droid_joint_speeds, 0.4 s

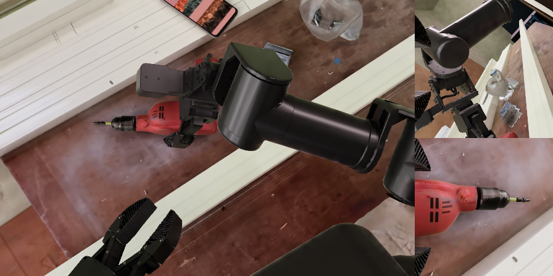R joints -17 -18 36 -103 20 70 48, 427 -70 28, 23 37 -90, 81 -58 -3, 86. L joints 13 80 -35 -136 -102 5 19, 256 47 275, 30 -94 -16, 69 33 -64, 52. Camera 157 33 1114, 17 -12 -98, -58 -81 0

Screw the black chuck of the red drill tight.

[0.05, -0.26, -0.06, -0.68, 0.03, 0.41, 0.23, 0.16, 0.00, 0.00, 0.00, 0.00, 0.00, 0.00, 0.00, 0.51]
